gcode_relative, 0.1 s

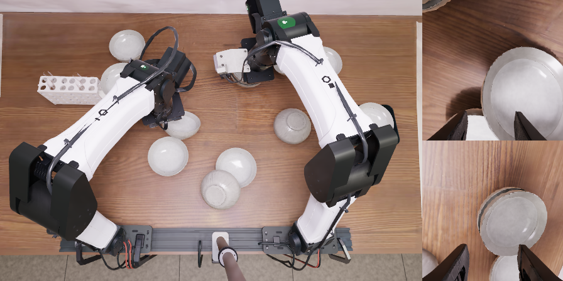R 433 -100 175, 29 15 -95, 93 18 31, 37. L 321 122 115, 12 11 -99, 32 -94 -6, 37. Camera 59 -4 785, 28 -1 -96, 1 -100 1

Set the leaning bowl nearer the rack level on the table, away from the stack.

T1 G91 G1 X0.8 Y-4.4 Z-3.8 A-0.3 B0.1 C0.3 S38.3
T2 G91 G1 X0.0 Y0.0 Z0.0 A0.0 B-0.1 C0.2 S37.7
